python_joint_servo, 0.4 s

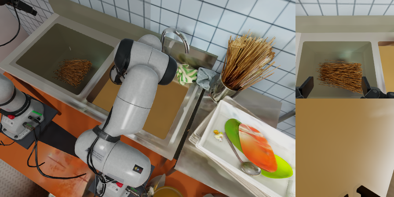R joints 3 58 23 -109 -35 112 99, 341 -186 121, -52 -48 -70, -52 -47 71, 3. L joints 4 -63 8 -160 3 124 8, 348 360 651, 48 -2 -88, -1 -100 2, 90. Camera -29 -447 1208, 39 21 -90, 47 -88 0
right.servo_j([0.044, 1.004, 0.393, -1.909, -0.611, 1.962, 1.728])
right.gripper.move(0.003)
left.servo_j([0.061, -1.107, 0.140, -2.794, 0.046, 2.170, 0.132])
left.gripper.move(0.090)

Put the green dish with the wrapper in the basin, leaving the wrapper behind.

right.servo_j([0.076, 1.085, 0.368, -1.829, -0.628, 1.974, 1.729])
right.gripper.move(0.030)
